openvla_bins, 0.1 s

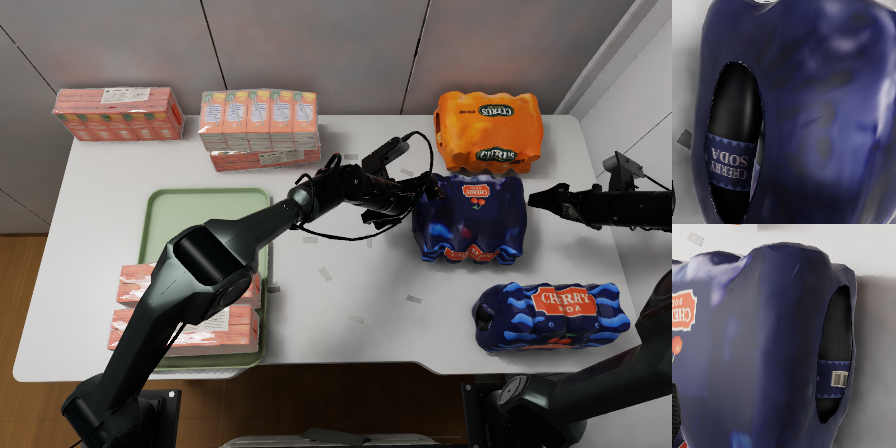R 400 -33 812, -53 -7 85, 82 20 53, 99. L 161 -36 854, 68 12 72, 69 -43 -58, 100. Camera 862, 2 -40 -92

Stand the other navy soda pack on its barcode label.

127 127 131 124 125 141 255 128 128 128 128 128 128 255
